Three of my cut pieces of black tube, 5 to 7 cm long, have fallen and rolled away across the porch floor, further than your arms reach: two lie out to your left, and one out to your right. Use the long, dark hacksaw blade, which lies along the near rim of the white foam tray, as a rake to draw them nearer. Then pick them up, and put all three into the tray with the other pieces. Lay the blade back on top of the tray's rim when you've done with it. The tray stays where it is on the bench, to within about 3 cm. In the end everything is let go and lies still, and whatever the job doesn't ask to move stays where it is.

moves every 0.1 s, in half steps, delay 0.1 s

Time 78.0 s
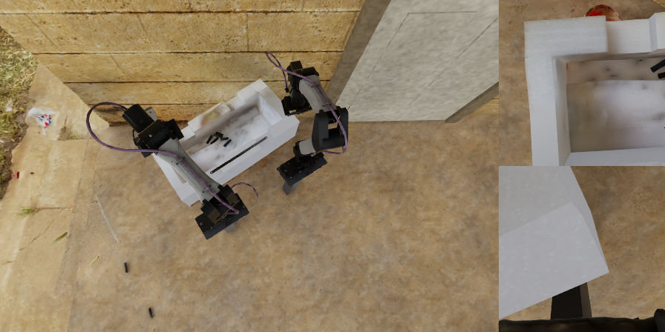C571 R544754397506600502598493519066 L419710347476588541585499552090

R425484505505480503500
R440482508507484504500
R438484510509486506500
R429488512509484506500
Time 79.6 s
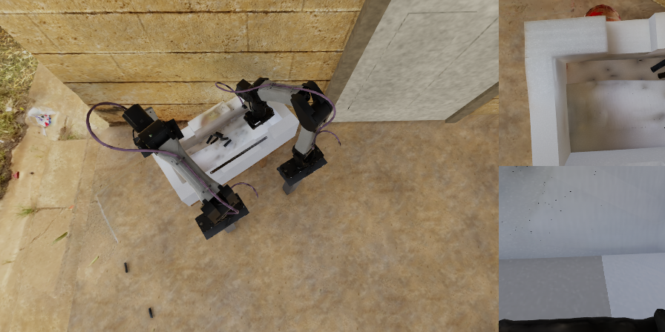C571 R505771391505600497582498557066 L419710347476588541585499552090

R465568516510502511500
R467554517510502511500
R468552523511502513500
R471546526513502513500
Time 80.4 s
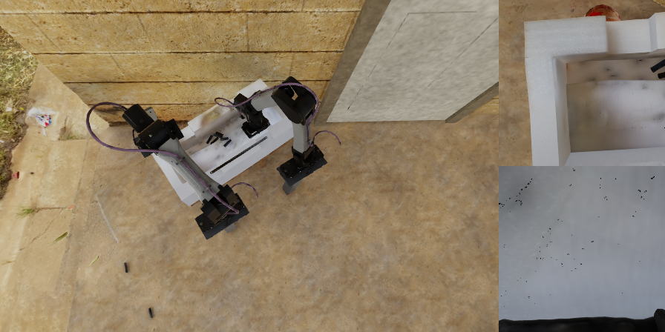C571 R503792390504600496583499556066 L419710347476588541585499552090

R477514525512500511500
R482510523510500509500
R485510519508500508500
R487510520509500506500
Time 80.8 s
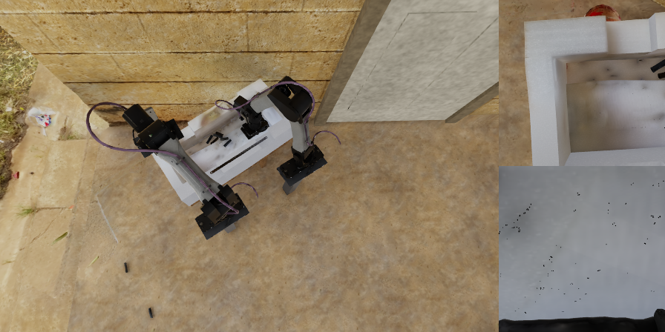C571 R502795391503600497583499556066 L419710347476588541585499552090

R488508518509500506500
R488508518509500506500
R488504518509500506500
R487498520509500506500
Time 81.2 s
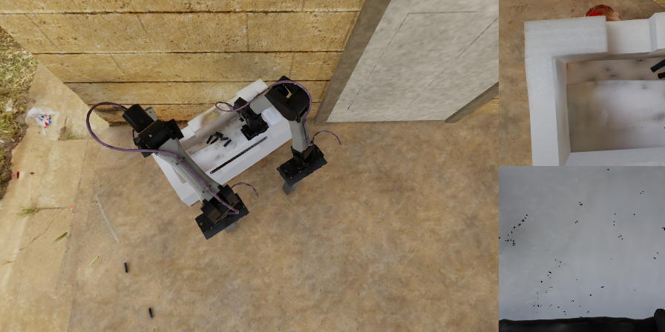C571 R502798391503600498583499556066 L419710347476588541585499552090

R489494520509500506500
R490492518507500506500
R491492519507500506500
R491492519507500506500
R492492517507500506500
R490492516507500506500
R490492514507500506500
R489492514507500506500
R489492514505500505500
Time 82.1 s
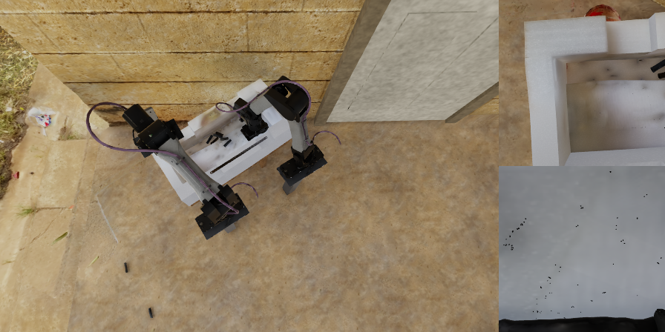C571 R502798391502600498583500556066 L419710347476588541585499552090

R491494512505500503500
R499494504
R504496499
R504496499
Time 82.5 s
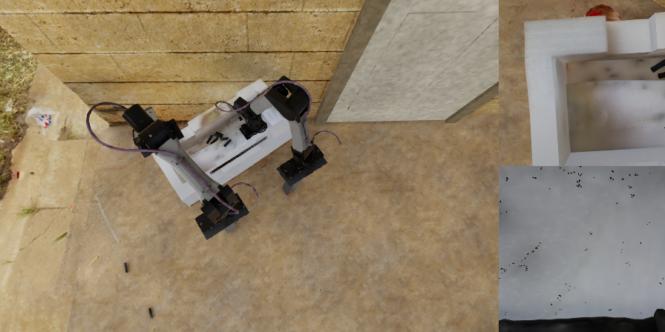C571 R500798393499600501583501556066 L419710347476588541585499552090

R504498499
R504498499
R505498497
R505500497
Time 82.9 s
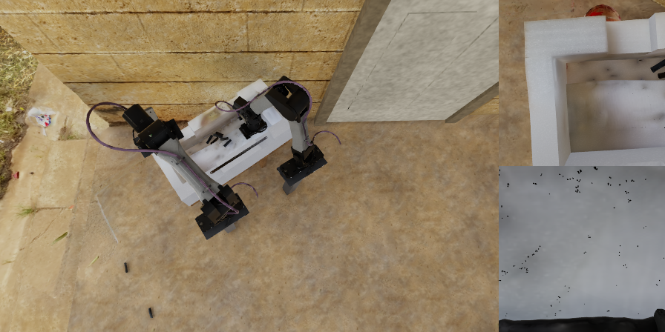C571 R500798393499600501583500556066 L419710347476588541585499552090

R503500497
hold
hold
hold
